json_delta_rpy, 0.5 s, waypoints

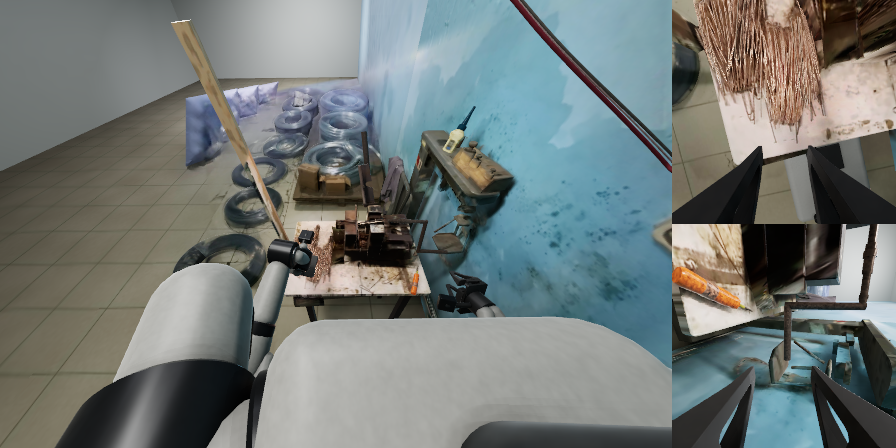R 378 -315 135, 90 17 -41, 42 -2 91, 50. L 438 169 129, 40 -9 -91, -23 -97 0, 39. Base. Camera 62 61 741, 69 0 -72, -1 -100 -1

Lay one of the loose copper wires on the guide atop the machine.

{"right": {"position": {"x": 0.1, "y": 0.1, "z": 0.1}}, "left": {"grip": 0.44}, "base": {"forward": 24.7, "left": -6.7, "turn_left": 0.0}}
